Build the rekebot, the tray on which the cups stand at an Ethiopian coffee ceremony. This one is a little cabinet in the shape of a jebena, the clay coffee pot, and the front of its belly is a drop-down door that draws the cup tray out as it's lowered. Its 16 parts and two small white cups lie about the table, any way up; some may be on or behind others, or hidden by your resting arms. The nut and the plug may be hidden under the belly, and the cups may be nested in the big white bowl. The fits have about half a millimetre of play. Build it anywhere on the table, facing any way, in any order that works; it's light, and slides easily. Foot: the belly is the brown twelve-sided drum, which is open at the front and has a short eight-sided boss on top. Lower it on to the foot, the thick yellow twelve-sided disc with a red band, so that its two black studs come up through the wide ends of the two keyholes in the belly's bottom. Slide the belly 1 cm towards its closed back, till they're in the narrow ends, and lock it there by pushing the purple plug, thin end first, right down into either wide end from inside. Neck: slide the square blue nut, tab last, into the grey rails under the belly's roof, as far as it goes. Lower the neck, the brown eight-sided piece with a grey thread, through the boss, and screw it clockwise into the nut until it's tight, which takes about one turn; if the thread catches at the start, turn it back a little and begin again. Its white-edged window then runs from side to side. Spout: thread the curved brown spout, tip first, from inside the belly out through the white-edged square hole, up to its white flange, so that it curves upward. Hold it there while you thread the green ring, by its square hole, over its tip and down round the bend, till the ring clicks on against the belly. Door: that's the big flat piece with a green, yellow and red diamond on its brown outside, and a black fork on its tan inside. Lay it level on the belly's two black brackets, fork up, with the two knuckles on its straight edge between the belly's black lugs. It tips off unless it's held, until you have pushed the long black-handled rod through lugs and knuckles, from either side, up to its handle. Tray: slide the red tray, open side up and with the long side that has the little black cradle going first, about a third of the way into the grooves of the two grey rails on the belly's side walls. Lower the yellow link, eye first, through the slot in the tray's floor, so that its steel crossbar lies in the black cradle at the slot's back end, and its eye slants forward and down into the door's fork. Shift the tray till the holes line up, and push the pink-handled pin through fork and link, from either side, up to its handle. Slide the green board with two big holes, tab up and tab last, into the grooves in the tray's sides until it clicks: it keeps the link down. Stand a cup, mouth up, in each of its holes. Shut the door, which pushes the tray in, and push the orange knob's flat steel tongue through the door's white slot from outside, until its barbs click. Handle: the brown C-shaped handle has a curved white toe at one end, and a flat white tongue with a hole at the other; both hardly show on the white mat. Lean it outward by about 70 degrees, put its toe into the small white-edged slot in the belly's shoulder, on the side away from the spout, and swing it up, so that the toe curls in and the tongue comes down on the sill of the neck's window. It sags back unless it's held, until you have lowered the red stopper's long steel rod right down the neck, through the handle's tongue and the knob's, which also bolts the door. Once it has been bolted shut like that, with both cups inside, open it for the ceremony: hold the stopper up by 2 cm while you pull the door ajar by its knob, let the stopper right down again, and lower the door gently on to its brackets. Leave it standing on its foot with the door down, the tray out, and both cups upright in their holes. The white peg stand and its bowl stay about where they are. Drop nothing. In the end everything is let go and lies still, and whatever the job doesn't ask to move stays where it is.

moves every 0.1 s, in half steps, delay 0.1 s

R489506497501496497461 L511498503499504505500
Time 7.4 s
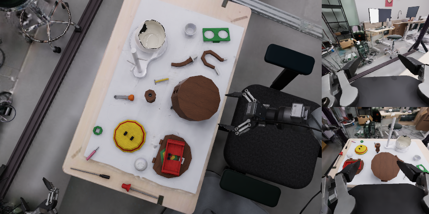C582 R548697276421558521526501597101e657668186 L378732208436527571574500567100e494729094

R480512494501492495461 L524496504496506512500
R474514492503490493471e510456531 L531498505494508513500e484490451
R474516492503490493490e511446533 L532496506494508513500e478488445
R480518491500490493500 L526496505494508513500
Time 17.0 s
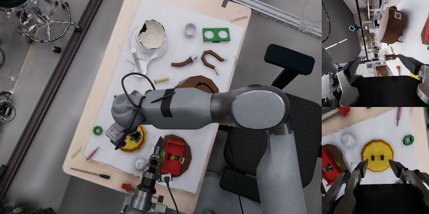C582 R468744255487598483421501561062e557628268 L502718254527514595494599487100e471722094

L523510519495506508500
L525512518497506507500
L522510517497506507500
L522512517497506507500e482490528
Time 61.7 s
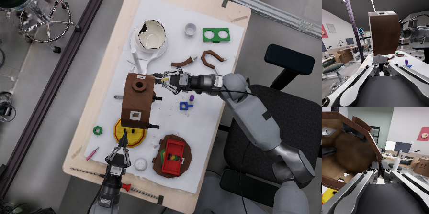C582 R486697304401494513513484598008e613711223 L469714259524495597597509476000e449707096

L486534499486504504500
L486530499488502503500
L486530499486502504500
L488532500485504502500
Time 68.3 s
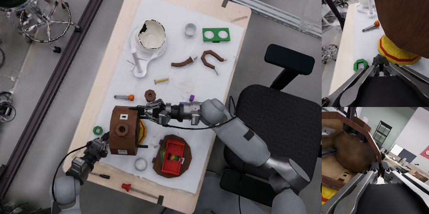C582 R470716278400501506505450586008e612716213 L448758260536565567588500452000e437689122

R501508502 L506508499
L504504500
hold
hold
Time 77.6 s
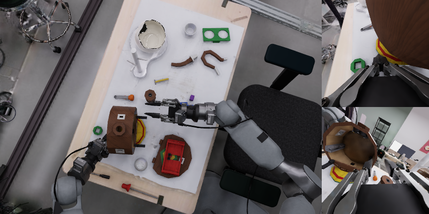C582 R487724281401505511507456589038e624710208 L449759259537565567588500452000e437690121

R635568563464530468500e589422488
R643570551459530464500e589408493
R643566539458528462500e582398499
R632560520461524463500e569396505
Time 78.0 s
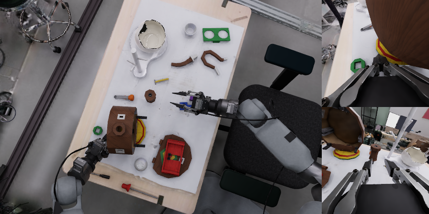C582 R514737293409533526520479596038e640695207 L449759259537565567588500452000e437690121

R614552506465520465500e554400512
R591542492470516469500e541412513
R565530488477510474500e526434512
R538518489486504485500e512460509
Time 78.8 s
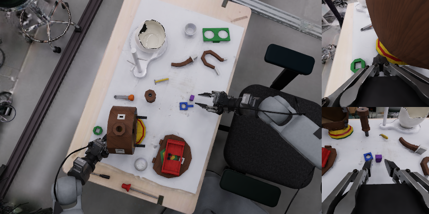C582 R539748293426563525532500595038e652672210 L449759259537565567588500452000e437690121

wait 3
R497506502499500498500
R491510505
R489512505499496498500
R491510505
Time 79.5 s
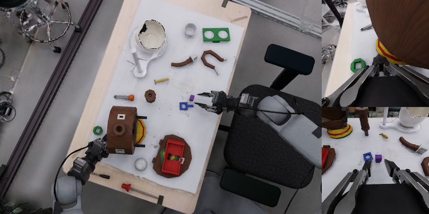C582 R538749293427564524531500595038e651673211 L449759259537565567588500452000e437690121

R493506504
R492506502
R490508503
R491506505
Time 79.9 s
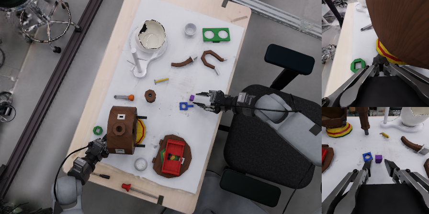C582 R537751294427564523530500595038e650673213 L449759259537565567588500452000e437690121

R493506504
R493506504
R492506502
R492506502
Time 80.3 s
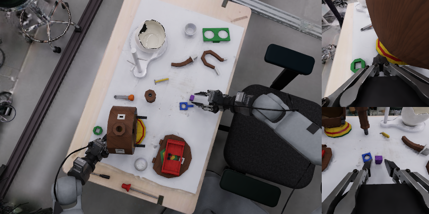C582 R535752294427564523530500595038e649673215 L449759259537565567588500452000e437690121

R492506502
R493506504
R493506504
R492506502
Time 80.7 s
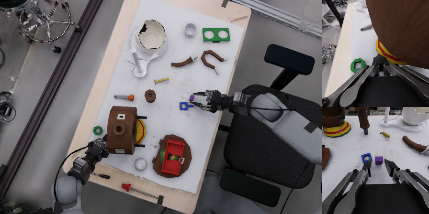C582 R534753295427564523530500595038e649674216 L449759259537565567588500452000e437690121

R492504502
R495502503500498500461
R499500503500498500461
R500500500500500500473
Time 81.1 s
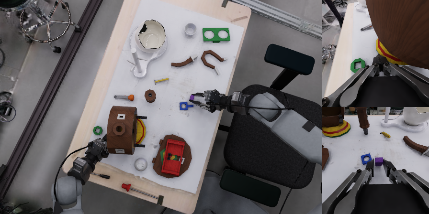C582 R533754295427564523530500595024e648674217 L449759259537565567588500452000e437690121

R500500500500500500479
R498500501500500500479
R500500500500500500479
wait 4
R497490499 L496492493
R496478498 L492484484
R493472497 L488480477
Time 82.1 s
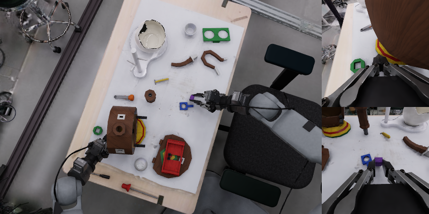C582 R533753295427564523530499595021e648674217 L449759258537565567588500452000e437690120

R492472495 L488476480
R495476496 L490476483
R488484491498498501490 L490478483
R479490485498496501490 L489478481
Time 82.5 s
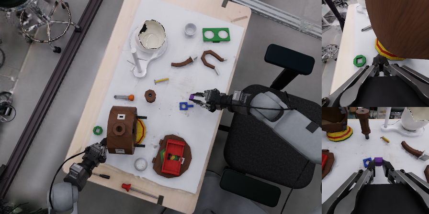C582 R532748295427564523530500595021e649673217 L447755254537565567588500452000e435688116

R474492481 L488476480
R473494483500496500490 L488476480
R476494484 L490478483
R476494484500496500490 L489480486502500503500
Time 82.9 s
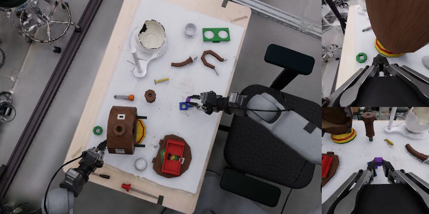C582 R527747292426564521528500596021e648673218 L445752250537565567588500452000e433686111

R472494482 L489480486504500507500
R473494483500496500490 L487480487503500510500
R472492482 L490480487502500508500
R477494486 L491480489501500506500
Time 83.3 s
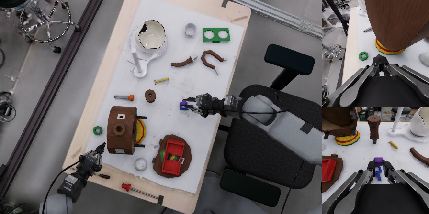C582 R523745289426564520526500597021e648673219 L443748247534565568587505452000e432685107

R475494482500496500490 L490486495503500510540
R475494482 L489488502504500514540
R473492483500496500490 L492490502504500514540
R472494482 L494492501504500514528
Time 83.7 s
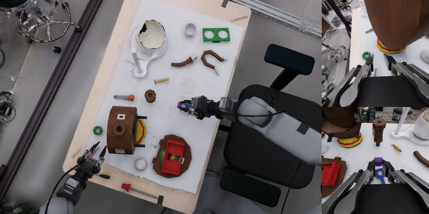C582 R518744285426564518524500597021e647673221 L442746246529566569587513452034e431684104

R476494484500496500490 L495496499502500511516
R477494481e495488519 L495494499503500512507
R476494484500496500490e495486522 L489490502505500516500
R474496481 L491488501505502516500
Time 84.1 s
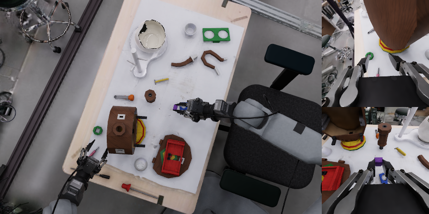C582 R513743283426565517522500598021e645672224 L440745247522566571585522453055e430683103

R475494482500496500490 L492488502505502516500
R476494484 L492488502504500514500
R477494486500496500490 L492488502504502514500
R475494482 L489486502504502514500
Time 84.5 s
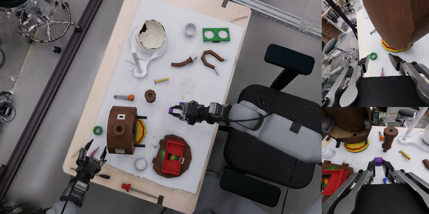C582 R509742279425565515520500598021e644671227 L439742248516566573582533453055e430682101

R475494482500496500490e491482524 L489484505505502516500
R474494481e491478527 L490482503505502516500
R479496485500496500490 L492486502506502513500
R477496481 L490484503506502513500
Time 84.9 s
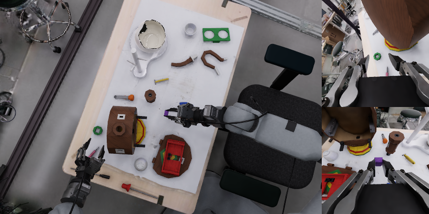C582 R504741276425565514518500598021e642669231 L437739249510565576577543453055e429680101

R476492484501496502490 L492484502505502516500
R474492481 L491478505505502516500
R473494483500496500490e484482528 L491480505507502515500
R476494484e485478530 L490484503506502513500
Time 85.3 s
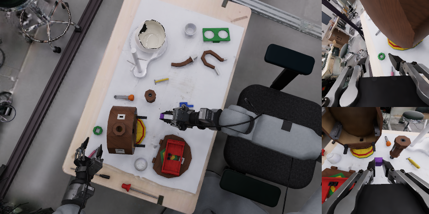C582 R500740273424564512516500599021e640668234 L435736250504562578571553454055e429679100

R479494485 L495484503506504513500
R477494481500496500490 L492478507507504515500
R474494481 L491478505507504515500
R473494483500496500490 L491478505507504515500
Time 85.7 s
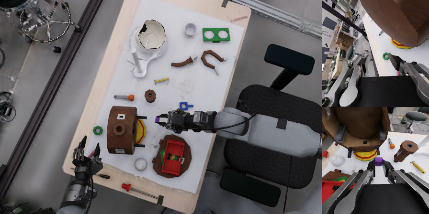C582 R495739270424564511514500599021e637665239 L434732251500559581564562455055e428678099

R478494483e482480525 L493480504506502513500
R479494485500496500490e482480525 L496478505506504513500
R478494483 L496478505507504515500
R476494484500496500490 L494476506507504515500
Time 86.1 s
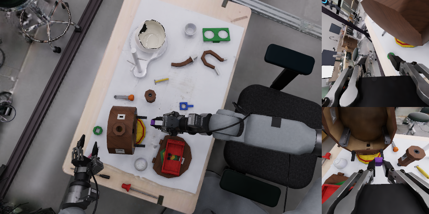C582 R491738267424564509512500599021e634662244 L433728252496555583556570456055e428676099

R475494482 L497478507506506513500
R477494486 L496478505506504513500
R476492484501496502490 L496478505506504513500
R475492485e486510511 L499478505506506513500
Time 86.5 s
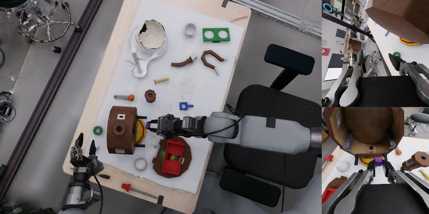C582 R486737264424564508510500600021e631665246 L433723254494551586548577458055e427675098

R473494483500496500490e483512510 L497474507508506514500e501502495
R475494482 L496476505508506514500e501502495
R477492486 L499478505506506510500
R475496490498498501490 L500478504506506513500
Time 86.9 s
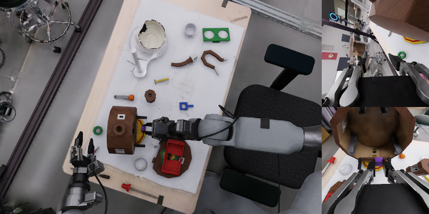C582 R481736261424565506508499600021e628668247 L433719255494546589538583460055e427675098

R473498493e478520511 L500474504508506514500
R470500497e475516513 L505476504507506512500
R471500499502498499490 L502478503506506513500
R475502497 L503478505505508511500
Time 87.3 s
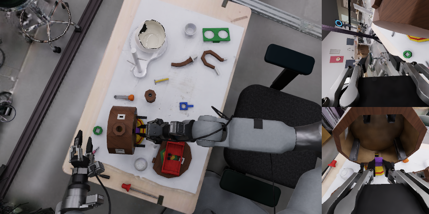C582 R476736259424564505506500600021e624673248 L433714256494540591528588463055e426673097

R474502499 L502478503506508510500
R473508502e475510513 L502476503508508514500
R472508503e474504516 L505478501507508515500
R473510505 L508478502506508513500
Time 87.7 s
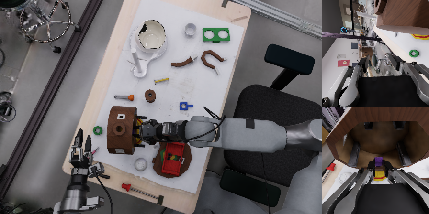C582 R470737259424564505506500600021e619679250 L435709257496535594516593466055e426672097

R479508504 L505482501506506510500
R490512503 L507482500506508510500
R498514504e496484512 L514480501507512512500
R500518500e497478514 L514474501508512514500
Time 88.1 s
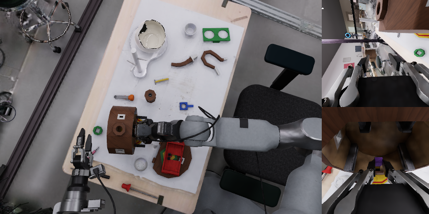C582 R467738259424564505506500600021e616680251 L437705258499531595508595470055e426670096

R502518503 L512478500506510513500
R501514502 L515480498506512513500
R499510503 L520478497508514514500
R499508503 L518480496508514514500
